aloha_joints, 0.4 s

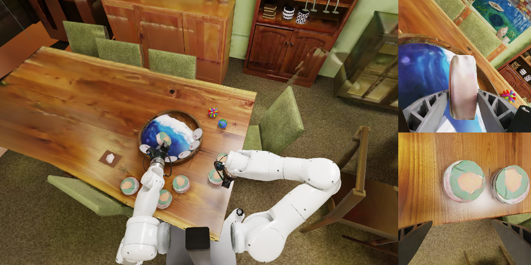R joints 38 -40 -48 -129 95 56 -5, 344 -145 129, 19 5 -98, 91 -39 15, 81. L joints -84 69 96 -112 -67 14 30, 563 226 129, 95 -2 -33, 21 -74 64, 34. Camera -117 -8 1259, 56 1 -83, -1 -100 -2
[-1.462, 1.199, 1.676, -1.955, -1.171, 0.238, 0.515, 0.42, 0.671, -0.691, -0.843, -2.250, 1.654, 0.978, -0.091, 1.00]

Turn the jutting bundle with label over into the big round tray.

[-1.778, 1.527, 1.621, -1.546, -1.412, 0.053, 0.511, 0.00, 0.671, -0.691, -0.843, -2.250, 1.654, 0.978, -0.091, 1.00]
